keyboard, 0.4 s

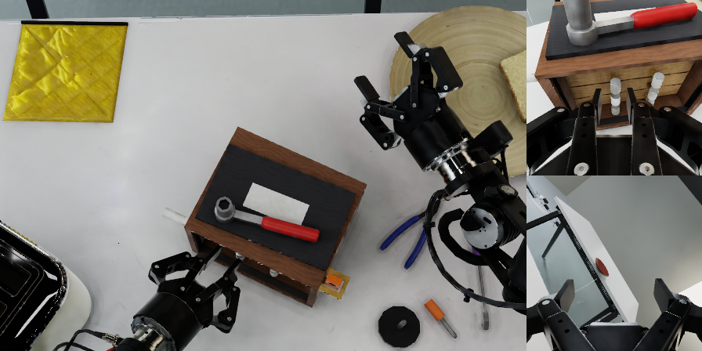R 150 929 493, -51 -1 86, 49 -83 27, 87. L -54 1079 253, 51 47 72, 81 1 -58, 30. Camera 1175, 0 94 33, 100 0 0

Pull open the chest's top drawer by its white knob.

L> d6 f6 w9
